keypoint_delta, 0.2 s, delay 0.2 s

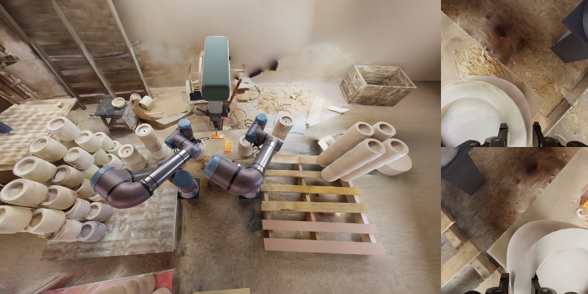R 259 1064 662, 0 100 -1, -71 0 71, 24. L -216 1066 620, 0 100 1, -71 0 -71, 28. Camera 1403, 0 86 52, 100 0 0

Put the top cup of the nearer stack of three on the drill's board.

R500512500513500487486500514 L501510501489501487510501509
